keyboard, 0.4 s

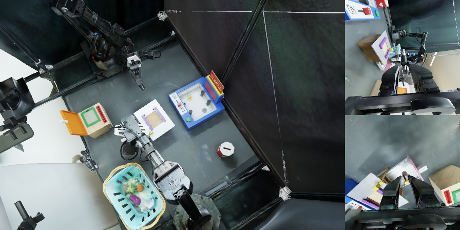R -174 1099 242, -2 100 -8, -100 -2 2, 17. L -146 988 456, 38 9 -92, 0 -100 -10, 18. Camera 1193, 0 95 30, 100 0 0

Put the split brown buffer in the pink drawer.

R> f7 x6 L> d2 r3 w14 k3 e2 x5
